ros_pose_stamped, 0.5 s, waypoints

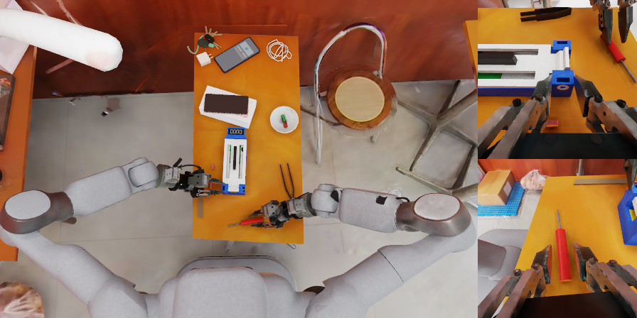R 255 -77 28, -12 73 -67, 99 17 0, 31. L 366 25 50, -4 -81 -59, -100 5 0, 28. Camera 118 -30 1391, 25 0 -97, -1 -100 0
right_pose: {position: {x: 0.2552, y: -0.0767, z: 0.0283}, orientation: {x: -0.587, y: -0.700, z: -0.263, w: 0.310}}
right_gripper: {position: 0.0310}
left_pose: {position: {x: 0.3661, y: 0.0255, z: 0.0504}, orientation: {x: 0.612, y: -0.647, z: 0.314, w: 0.330}}
left_gripper: {position: 0.0285}

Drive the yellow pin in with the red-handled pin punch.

right_pose: {position: {x: 0.2522, y: -0.0646, z: 0.0109}, orientation: {x: -0.586, y: -0.700, z: -0.263, w: 0.311}}
right_gripper: {position: 0.0320}
left_pose: {position: {x: 0.3662, y: 0.0255, z: 0.0504}, orientation: {x: 0.612, y: -0.646, z: 0.314, w: 0.329}}
left_gripper: {position: 0.0000}
